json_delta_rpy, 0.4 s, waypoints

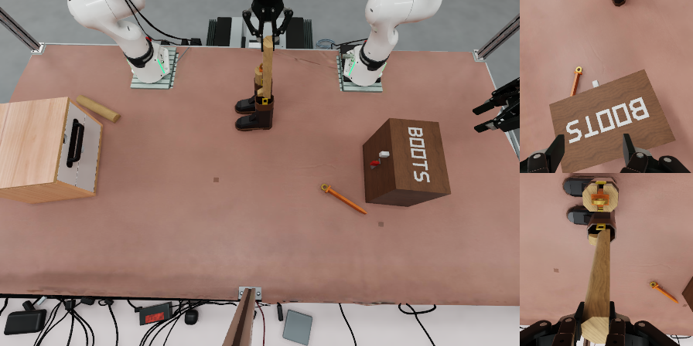R 271 45 428, 42 3 -91, -8 100 0, 28. L 501 601 414, 4 -40 -92, -90 38 -20, 65. Camera 836 32 936, -32 -1 -95, -2 100 0

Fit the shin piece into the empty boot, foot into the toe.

{"right": {"position": {"x": 0.8, "y": 0.7, "z": -20.1}, "rotation": {"roll": 0.0, "pitch": -0.1, "yaw": 0.0}, "grip": 0.00}, "left": {"rotation": {"roll": 0.0, "pitch": 0.0, "yaw": -0.1}, "grip": 0.73}}
